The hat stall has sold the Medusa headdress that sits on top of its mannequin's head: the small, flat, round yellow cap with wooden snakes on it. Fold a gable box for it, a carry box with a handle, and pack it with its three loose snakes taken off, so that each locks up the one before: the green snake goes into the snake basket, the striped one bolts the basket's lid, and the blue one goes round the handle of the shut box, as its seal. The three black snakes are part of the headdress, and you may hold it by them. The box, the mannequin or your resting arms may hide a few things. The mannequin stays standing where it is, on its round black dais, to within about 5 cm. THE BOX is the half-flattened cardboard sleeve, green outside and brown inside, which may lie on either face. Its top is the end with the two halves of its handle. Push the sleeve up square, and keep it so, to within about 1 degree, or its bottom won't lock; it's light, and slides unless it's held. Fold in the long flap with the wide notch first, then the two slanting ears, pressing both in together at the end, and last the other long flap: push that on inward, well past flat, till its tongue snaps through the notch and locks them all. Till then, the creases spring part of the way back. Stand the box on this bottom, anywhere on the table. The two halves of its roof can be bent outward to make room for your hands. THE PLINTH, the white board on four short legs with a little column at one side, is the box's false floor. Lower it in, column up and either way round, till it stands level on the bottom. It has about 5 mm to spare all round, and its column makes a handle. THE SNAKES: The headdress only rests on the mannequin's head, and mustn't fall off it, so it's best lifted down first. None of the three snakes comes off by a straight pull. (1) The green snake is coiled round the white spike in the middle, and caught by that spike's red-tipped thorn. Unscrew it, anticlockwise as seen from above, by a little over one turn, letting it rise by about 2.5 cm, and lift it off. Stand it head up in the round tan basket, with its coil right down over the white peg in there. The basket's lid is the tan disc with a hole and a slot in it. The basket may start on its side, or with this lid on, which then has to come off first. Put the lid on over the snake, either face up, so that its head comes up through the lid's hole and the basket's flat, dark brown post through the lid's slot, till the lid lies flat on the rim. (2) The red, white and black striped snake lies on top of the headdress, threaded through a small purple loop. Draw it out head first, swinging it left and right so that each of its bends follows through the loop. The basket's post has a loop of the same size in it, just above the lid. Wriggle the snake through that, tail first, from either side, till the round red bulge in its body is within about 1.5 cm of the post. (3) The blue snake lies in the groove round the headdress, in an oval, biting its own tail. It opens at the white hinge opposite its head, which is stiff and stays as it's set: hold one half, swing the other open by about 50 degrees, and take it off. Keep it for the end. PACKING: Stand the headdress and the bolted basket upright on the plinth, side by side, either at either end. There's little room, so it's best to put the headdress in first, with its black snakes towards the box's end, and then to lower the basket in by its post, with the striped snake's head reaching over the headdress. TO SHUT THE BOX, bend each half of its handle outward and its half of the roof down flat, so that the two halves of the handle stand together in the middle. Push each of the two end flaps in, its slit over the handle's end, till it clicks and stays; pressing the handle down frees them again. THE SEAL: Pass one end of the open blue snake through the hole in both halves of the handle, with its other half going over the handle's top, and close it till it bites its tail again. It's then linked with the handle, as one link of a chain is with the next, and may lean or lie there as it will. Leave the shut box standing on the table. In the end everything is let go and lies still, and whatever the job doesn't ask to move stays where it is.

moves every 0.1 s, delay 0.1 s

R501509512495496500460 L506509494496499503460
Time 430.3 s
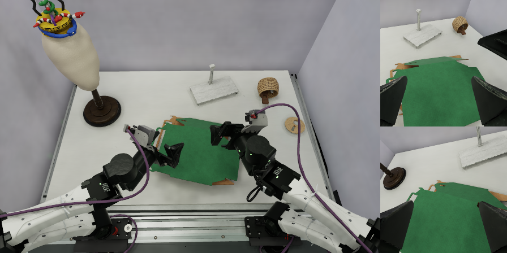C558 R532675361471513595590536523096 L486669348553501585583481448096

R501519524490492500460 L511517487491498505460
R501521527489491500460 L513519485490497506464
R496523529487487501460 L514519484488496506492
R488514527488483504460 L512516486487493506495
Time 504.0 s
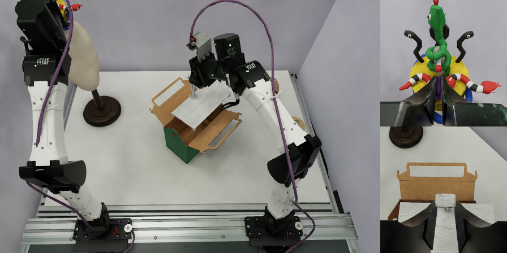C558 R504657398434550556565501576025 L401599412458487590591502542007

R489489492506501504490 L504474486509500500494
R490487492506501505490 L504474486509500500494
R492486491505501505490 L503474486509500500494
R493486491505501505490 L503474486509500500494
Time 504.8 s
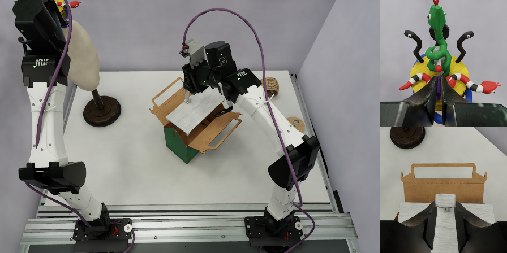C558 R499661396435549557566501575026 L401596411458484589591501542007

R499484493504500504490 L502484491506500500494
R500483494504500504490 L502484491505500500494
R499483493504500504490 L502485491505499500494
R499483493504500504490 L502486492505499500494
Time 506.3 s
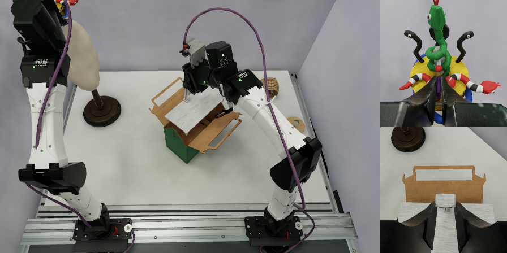C558 R499658396434547559567500575026 L401593409458481589590500543007

R498493496 L500497498
R498493496 L500498500
R498493496
R498493496
R498493496
R498493496
R498493496
R499493496
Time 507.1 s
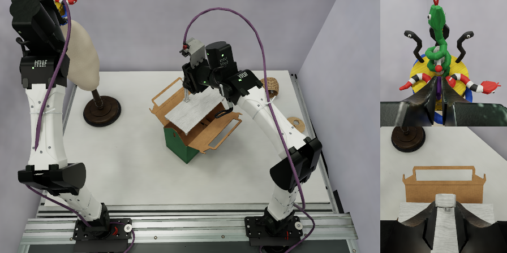C558 R499658396434547559567500575026 L401592408458480589590499543007

R499493497
R500494498
R499497500
R499499500
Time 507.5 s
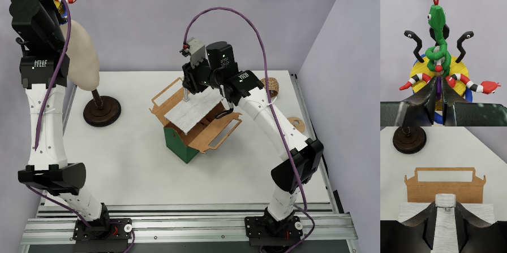C558 R499657395433546559566500575026 L401592408458479588590499543007

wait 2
R501500497
R502501494501499501490
R502501493
R501499495
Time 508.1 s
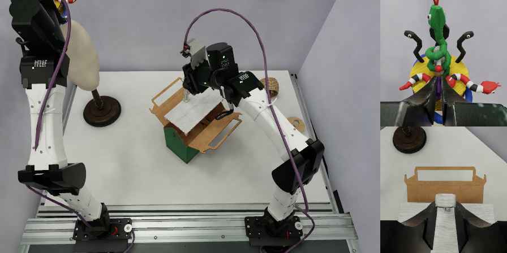C558 R499658394433546559566500575026 L401592408458479588590499543007

R499495498
R498497499
R499499499
hold
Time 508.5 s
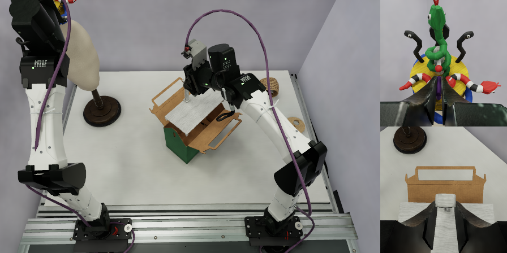C558 R499657393433544560566499575026 L401592408458479588590499543007

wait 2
R499502499 L507502490498501499494
R499504499499499501490 L515503481496503498494
R499512499 L522504472494504497494
R499519499 L525505466492504497494
R499524500 L524510467491505496494
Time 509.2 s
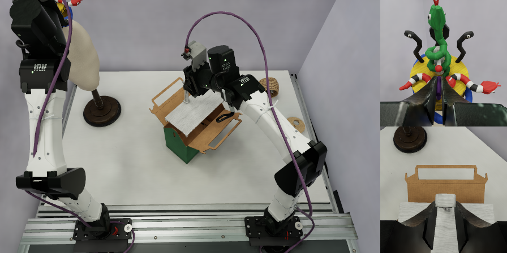C558 R499660393433545559566500575026 L406590403461480590592499540007

R499523501 L523519471489506496494
R498520503 L522528479487508496494
R498518503502499502490 L523536484486510497494
R498523503503499503490 L523539491487512498494
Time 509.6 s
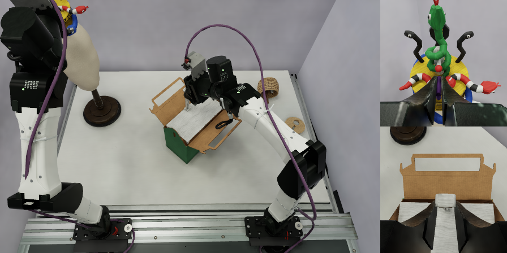C558 R500669392433547558566501575026 L414588391466483593594498534007

R498528503503499503490 L524539495488515498494
R498534504502499502490 L525536498490517498494
R497535505502500502490 L525532499491518498494
R497535506503500502490 L525531499492518498494
